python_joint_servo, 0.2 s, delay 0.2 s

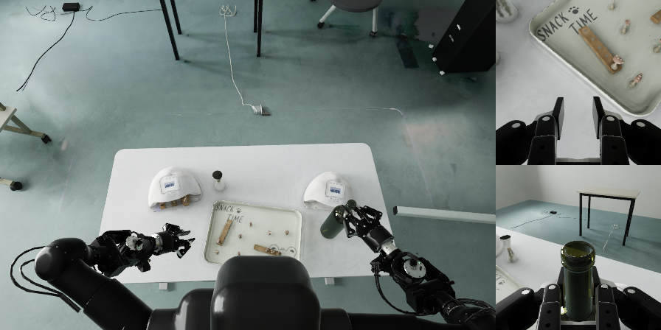R joints -8 -87 52 108 83 33 -15, 368 -321 279, 83 49 -26, 50 -86 -1, 28. L joints -84 55 50 -103 -78 -15 5, 310 228 92, 37 -53 -77, -82 -57 0, 32. Camera 13 0 1235, 47 1 -88, 2 -100 0
right.servo_j([-0.137, -1.510, 0.899, 1.881, 1.457, 0.570, -0.268])
right.gripper.move(0.028)
left.servo_j([-1.470, 0.957, 0.873, -1.796, -1.370, -0.256, 0.088])
left.gripper.move(0.032)

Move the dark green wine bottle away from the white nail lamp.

right.servo_j([-0.140, -1.541, 0.901, 1.892, 1.485, 0.579, -0.276])
right.gripper.move(0.011)
left.gripper.move(0.031)
